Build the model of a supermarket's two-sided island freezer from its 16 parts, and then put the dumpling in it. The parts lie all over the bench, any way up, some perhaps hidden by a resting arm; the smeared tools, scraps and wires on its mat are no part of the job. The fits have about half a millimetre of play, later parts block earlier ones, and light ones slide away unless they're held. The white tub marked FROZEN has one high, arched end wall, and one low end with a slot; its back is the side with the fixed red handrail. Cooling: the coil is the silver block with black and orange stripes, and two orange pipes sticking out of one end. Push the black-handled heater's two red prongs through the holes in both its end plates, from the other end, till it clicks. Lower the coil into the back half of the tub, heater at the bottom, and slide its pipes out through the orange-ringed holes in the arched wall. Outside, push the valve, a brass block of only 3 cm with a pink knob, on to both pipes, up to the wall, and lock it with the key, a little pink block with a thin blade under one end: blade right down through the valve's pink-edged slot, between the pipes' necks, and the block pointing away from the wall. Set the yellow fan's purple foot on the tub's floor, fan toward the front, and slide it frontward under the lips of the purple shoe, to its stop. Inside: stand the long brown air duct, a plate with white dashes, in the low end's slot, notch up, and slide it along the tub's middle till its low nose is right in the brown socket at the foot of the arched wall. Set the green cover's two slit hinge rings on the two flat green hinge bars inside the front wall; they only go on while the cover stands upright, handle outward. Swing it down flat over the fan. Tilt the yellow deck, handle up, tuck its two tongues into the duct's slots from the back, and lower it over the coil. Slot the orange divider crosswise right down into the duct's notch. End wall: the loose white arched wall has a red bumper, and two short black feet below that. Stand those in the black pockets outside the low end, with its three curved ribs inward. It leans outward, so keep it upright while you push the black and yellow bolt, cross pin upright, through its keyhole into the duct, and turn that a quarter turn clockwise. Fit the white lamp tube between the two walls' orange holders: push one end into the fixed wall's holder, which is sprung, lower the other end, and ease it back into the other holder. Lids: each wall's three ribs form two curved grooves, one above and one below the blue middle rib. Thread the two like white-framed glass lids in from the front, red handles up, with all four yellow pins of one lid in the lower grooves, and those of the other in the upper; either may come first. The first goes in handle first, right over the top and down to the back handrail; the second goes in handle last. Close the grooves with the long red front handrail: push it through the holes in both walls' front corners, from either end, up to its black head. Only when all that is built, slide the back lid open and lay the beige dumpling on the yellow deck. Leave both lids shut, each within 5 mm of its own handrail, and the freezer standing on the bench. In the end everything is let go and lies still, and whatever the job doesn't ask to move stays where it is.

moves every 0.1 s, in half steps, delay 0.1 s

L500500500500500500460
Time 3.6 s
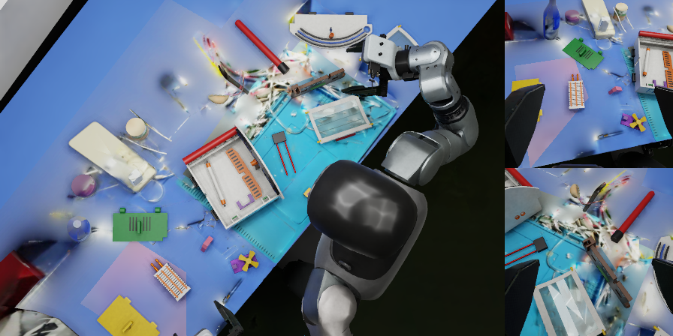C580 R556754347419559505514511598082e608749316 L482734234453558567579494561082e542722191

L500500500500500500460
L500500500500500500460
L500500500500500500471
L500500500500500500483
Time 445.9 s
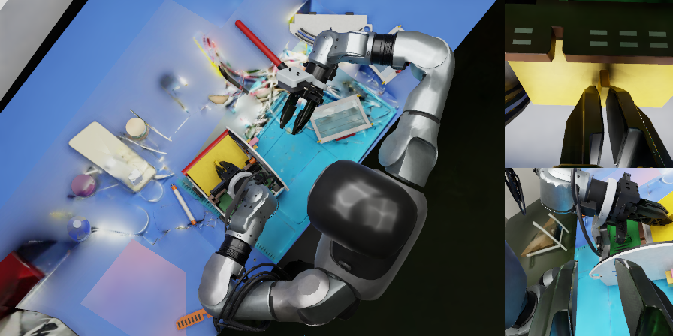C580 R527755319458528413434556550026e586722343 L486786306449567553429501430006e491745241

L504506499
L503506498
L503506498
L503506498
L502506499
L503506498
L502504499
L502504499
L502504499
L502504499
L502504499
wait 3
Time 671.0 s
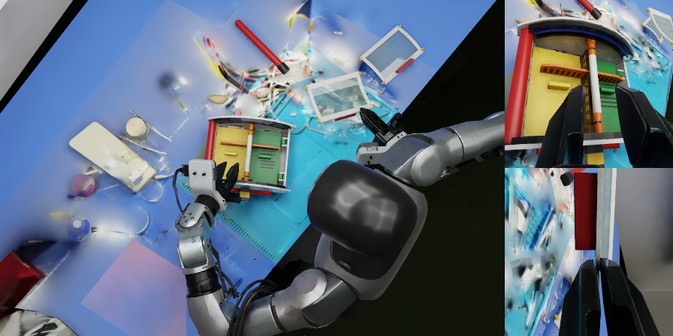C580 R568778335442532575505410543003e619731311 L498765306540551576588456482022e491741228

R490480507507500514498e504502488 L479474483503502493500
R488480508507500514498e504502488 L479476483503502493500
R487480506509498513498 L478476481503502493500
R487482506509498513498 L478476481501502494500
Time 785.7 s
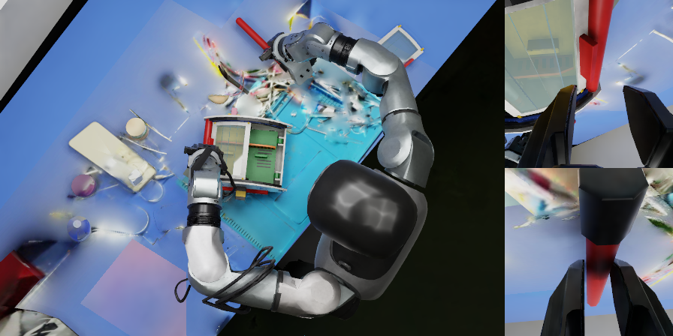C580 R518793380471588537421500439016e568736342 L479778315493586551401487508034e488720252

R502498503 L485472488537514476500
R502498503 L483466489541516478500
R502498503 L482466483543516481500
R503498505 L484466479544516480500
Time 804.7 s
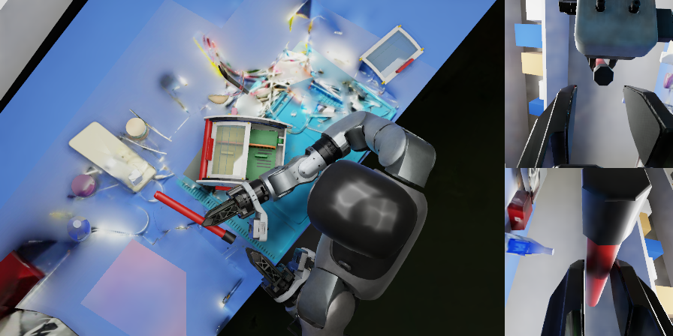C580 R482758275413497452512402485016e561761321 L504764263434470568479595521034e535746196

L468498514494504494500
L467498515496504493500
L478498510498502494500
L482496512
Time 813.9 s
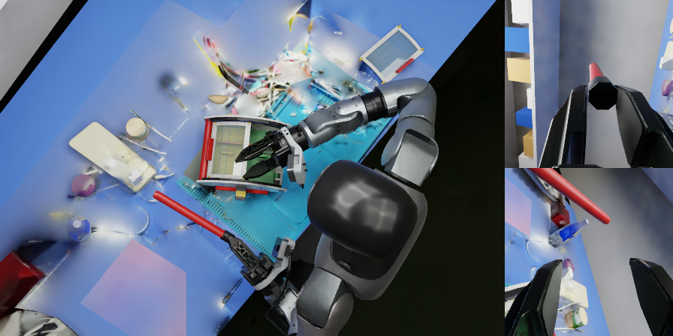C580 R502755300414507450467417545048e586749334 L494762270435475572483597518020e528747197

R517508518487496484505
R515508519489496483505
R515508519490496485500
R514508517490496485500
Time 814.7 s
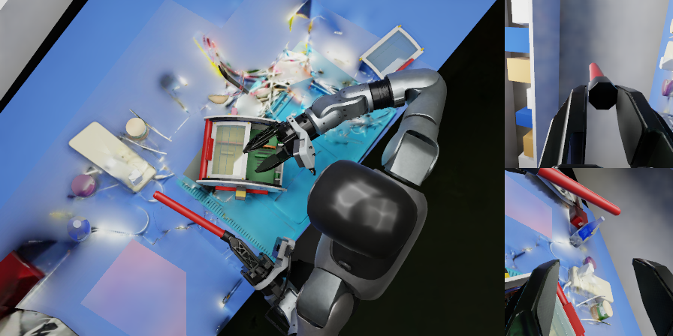C580 R507756304419513443452429552052e589743336 L494762270435475572483597518020e528747197

R509506513494500492500
R509506513494500492500
R507506514494500492500
R507506514494498492500
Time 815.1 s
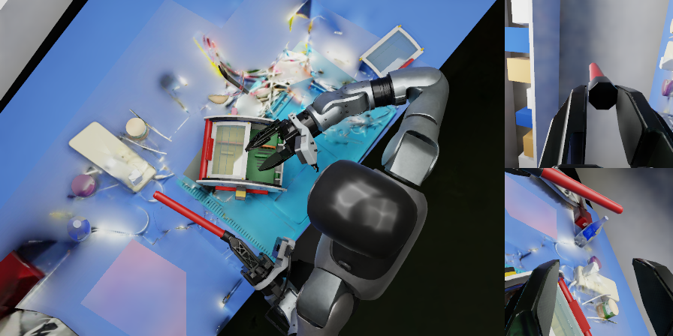C580 R508757305420514441450432553052e590742337 L494762270435475572483597518020e528747197

R507508514495500489500
R507506514496500491500
R509504513494500492500
R509504513494498492500
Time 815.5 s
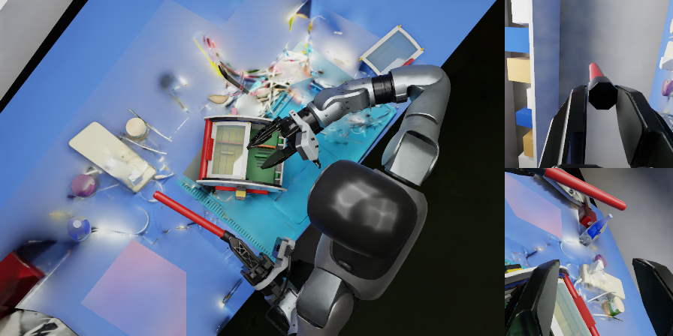C580 R510757306422515440446435554052e591741337 L494762270435475572483597518020e528747197

R507506514494500492500
R507506514494500492500
R507504514494500492500
R506504513497500492500
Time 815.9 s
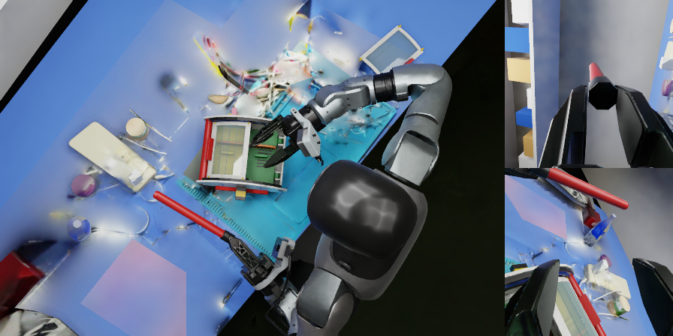C580 R511757307423516438443439555052e591740337 L494762270435475572483597518020e528747197

R502504511
R501504509
R501502509
R501502509
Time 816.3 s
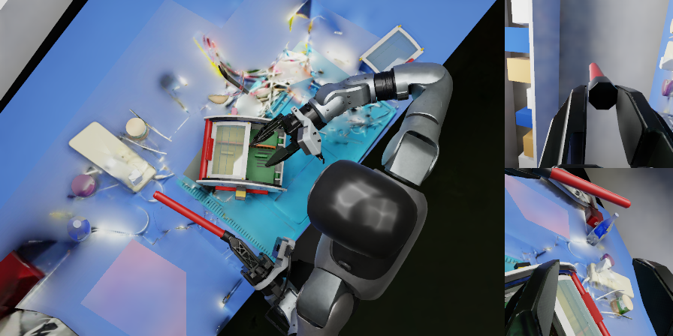C580 R511758307424517437442440555052e591739338 L494762270435475572483597518020e528747197

R501502509
R501502509
R501502509
R501502509
R500502507
R501502504
hold
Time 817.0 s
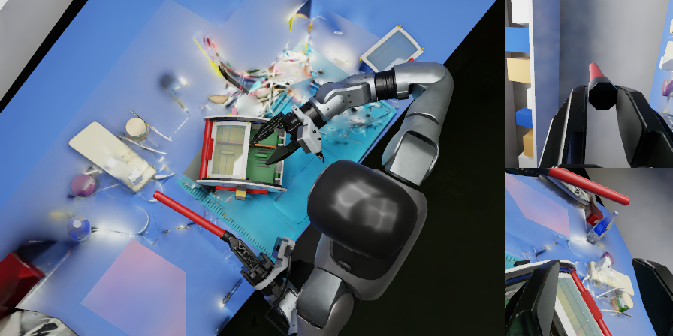C580 R512758308424517438442440555052e591739338 L494762270435475572483597518020e528747197

R500504507498504497500e503502498
R500512522491510494500e508506494
R502524542481520486500e517512486
R507536565471532481500e527518479
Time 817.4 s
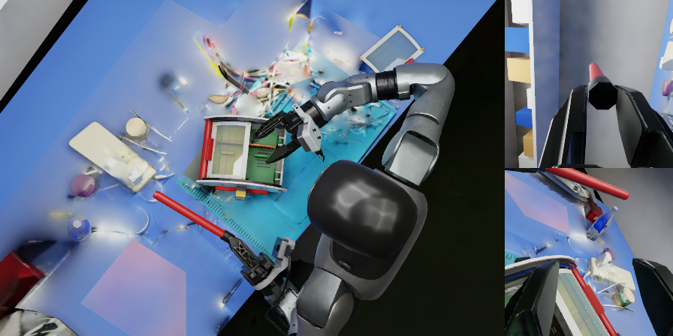C580 R512759310422518440442444559052e593739337 L494762270435475572483597518020e528747197

R518546584462542475500e536520471
R534558605455550472500e543518464
R554566618450558471500e548516456
R580574627447566471500e553510450
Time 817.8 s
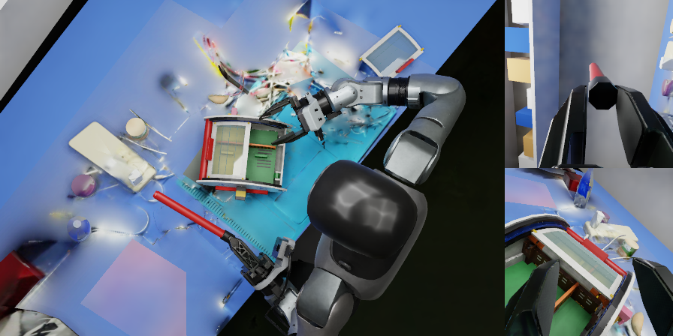C580 R518769323411519458454471584052e599743331 L494762270435475572483597518020e528747197

R608578630445572472500e556504443
R639576626446578473500e557496438
R667568617451580477500e555486435
R687554601458580480500e551478435
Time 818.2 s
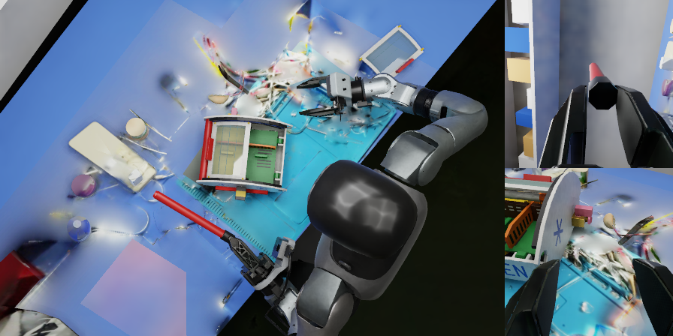C580 R539783343404527493495509599052e610743320 L494762270435475572483597518020e528747197

R700538583466580484500e544472437
R702522565474576486500e538468438
R690506547481566489500e529468447
R667494531489556491500e523468456
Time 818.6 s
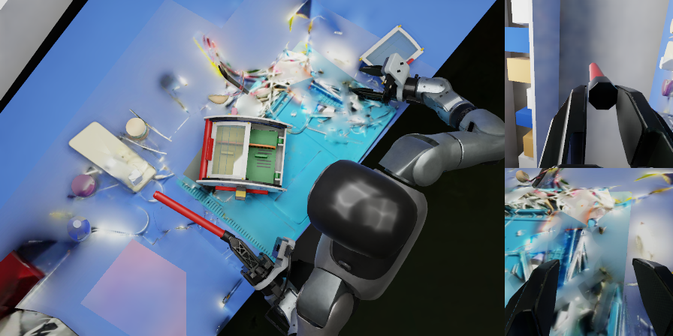C580 R572789355413539530542527587052e618738309 L494762270435475572483597518020e528747197

R632488518493544493500e516472466
R589490508496528493500e511482476
R547496502498514497500e506490487
R525502498498506497500
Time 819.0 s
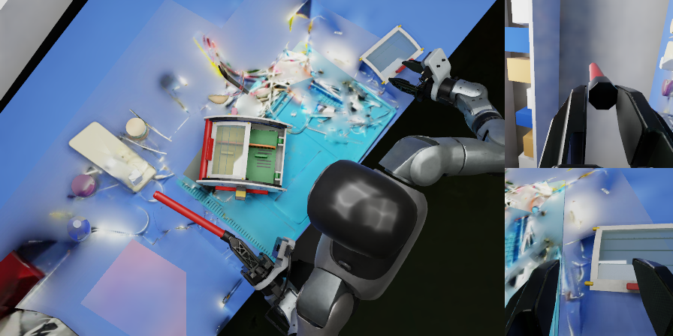C580 R591787359423542548561529574052e620735303 L494762270435475572483597518020e528747197

R518504495497504495500
R514506493497502495500
R514506493497502495500
R516506494
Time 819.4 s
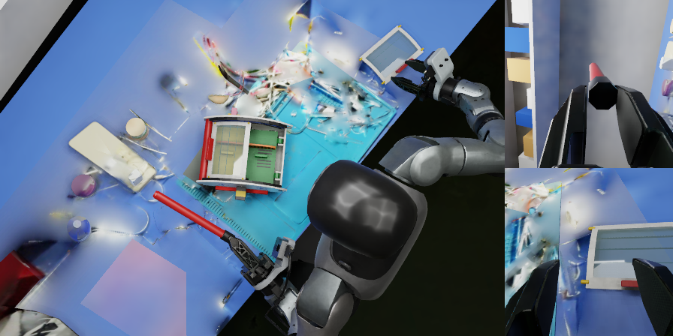C580 R592787359424542549562529573052e621734303 L494762270435475572483597518020e528747197

R516506494
R516506494
R514506496
R513506494
R511504495
R511504495
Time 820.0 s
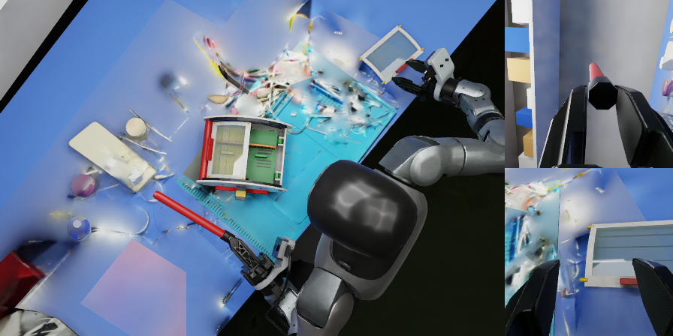C580 R592787359424543549563529573052e621734303 L494762270435475572483597518020e528747197

R509504496
R509504496
R509504496
R509504496
R509504496
R508502497
R506502498
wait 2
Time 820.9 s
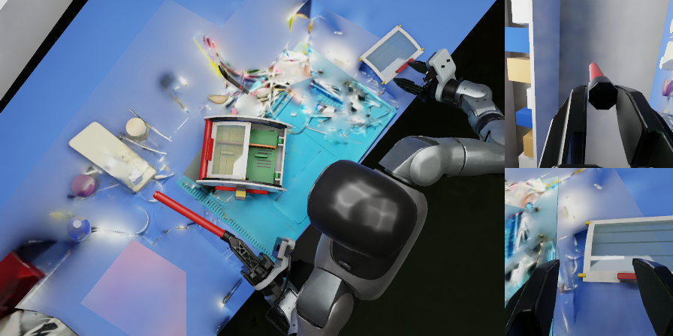C580 R593787358425544549563528572052e621734303 L494762270435475572483597518020e528747197

hold
R509506503504506495508
R519512507506510491508
R523514506508510487505
R521516506508508487500
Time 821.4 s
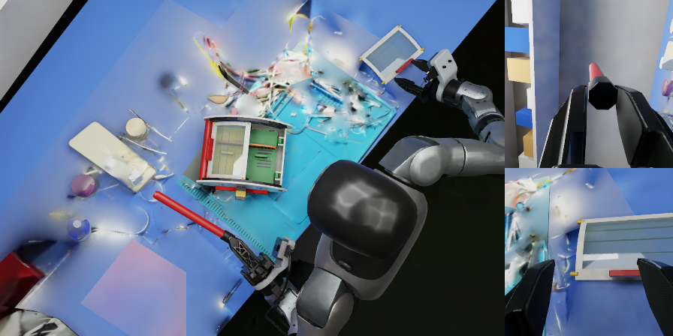C580 R595788359428545553567525570060e621734302 L494762270435475572483597518020e528747197

R516512506508506490500
R514512503506504491512
R513512501504504492512
R513514501504502495506
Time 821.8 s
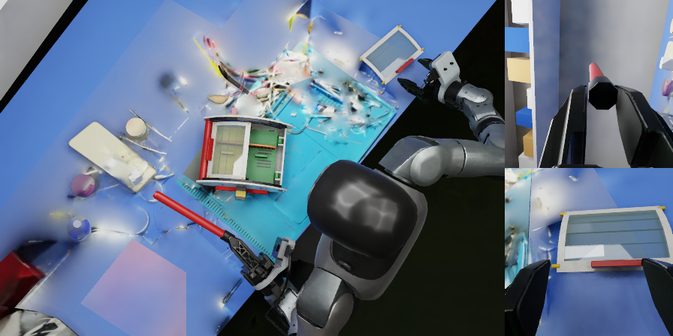C580 R598790360433547557571519568066e620735302 L494762270435475572483597518020e528747197

R513512501504502495500
R512512499504502495500
R508510497
R506510498502500496500
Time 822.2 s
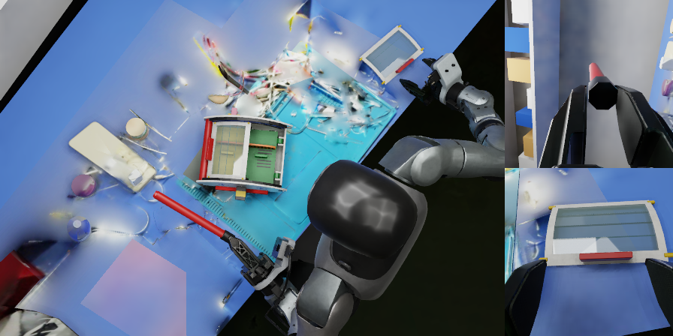C580 R601792361436548560573515566072e620737302 L494762270435475572483597518020e528747197

R506510498502500496500
R506510498502500496500
R506508498
R506508498502502496500
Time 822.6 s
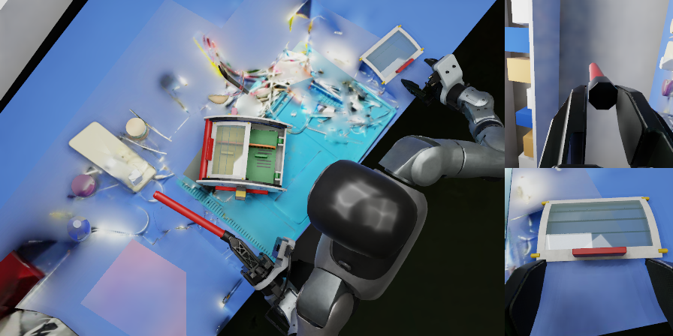C580 R602793361437548561574513566072e619738302 L494762270435475572483597518020e528747197

R503508498
R503508498
R504508499502500496500
R506510498
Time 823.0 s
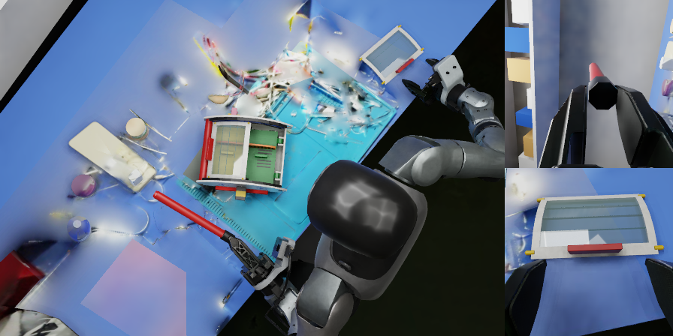C580 R603794362439548563575511565072e619739302 L494762270435475572483597518020e528747197

R505510497502500496500
R506510498
R502508496
R499504498
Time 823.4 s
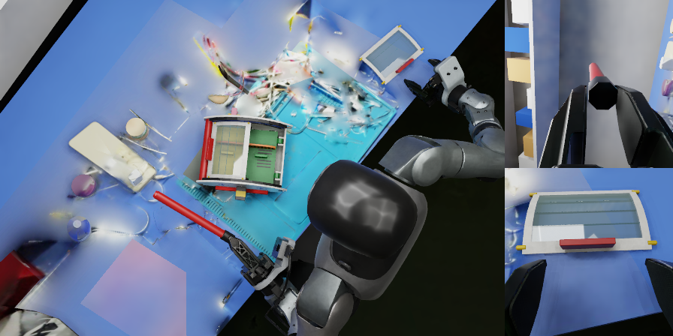C580 R604795362440548564576509564072e618740302 L494762270435475572483597518020e528747197

R498504497
R498504497
R498504497
R495502496
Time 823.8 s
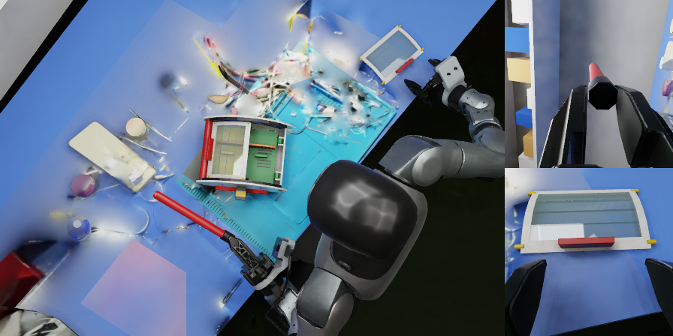C580 R605796362440548564576509564072e618741302 L494762270435475572483597518020e528747197

R495502496
R498502497
R498502497
R498502497
R498502497
R498504497
R498504497
R499502496
R492506498
R486510504
R482512505
R485512503
R489510505
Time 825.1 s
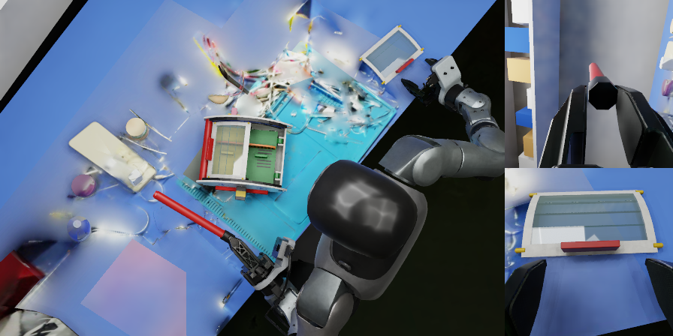C580 R603796363440548564576509564072e618742303 L494762270435475572483597518020e528747197

R487510506
R490510507
R492510506
R492508506
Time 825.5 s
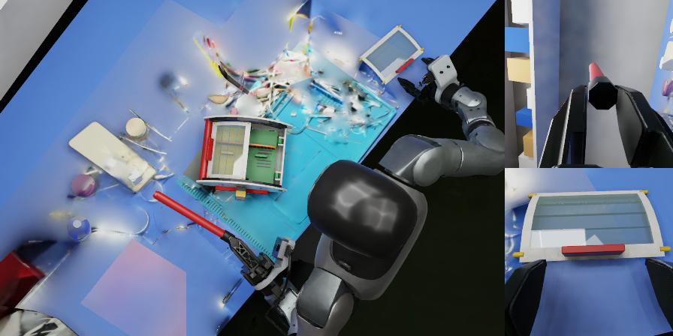C580 R601798364440548564576510564072e617743304 L494762270435475572483597518020e528747197

R492508506
R493508504
R493508504
R493506504
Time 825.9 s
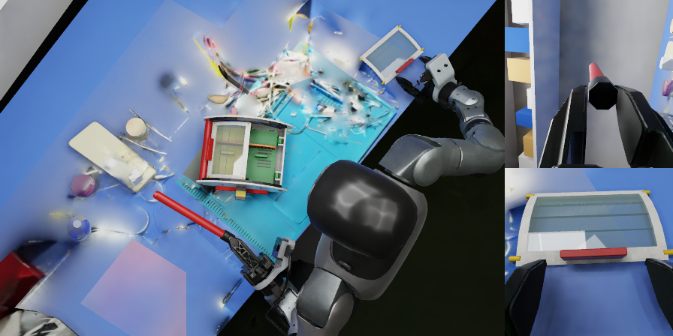C580 R601799365440548564576509564072e616744305 L494762270435475572483597518020e528747197

R491506504
R489508505
R490508507
R492508506
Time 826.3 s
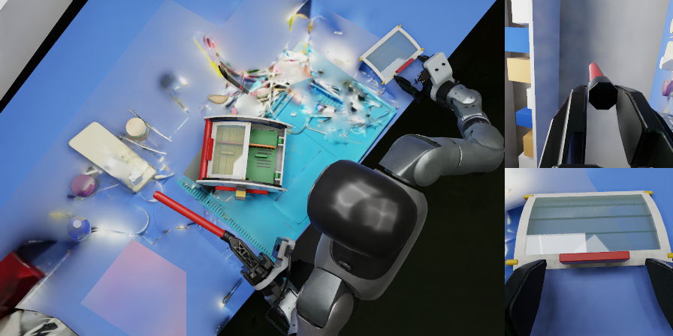C580 R600800366440548564576510564072e616745305 L494762270435475572483597518020e528747197

R493506504
R491506504
R492506503
R494506502
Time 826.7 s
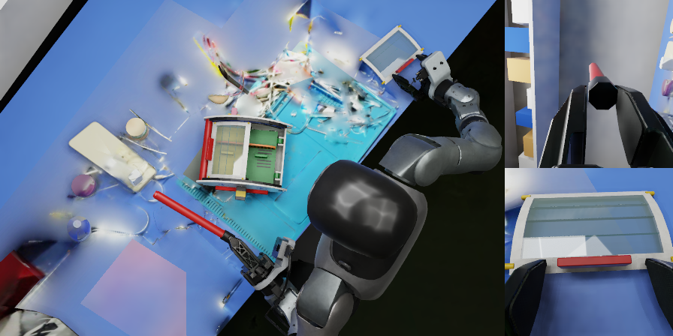C580 R599800367440548564576509564072e615745306 L494762270435475572483597518020e528747197

R496504501
R494504499
R493504497
R494504499
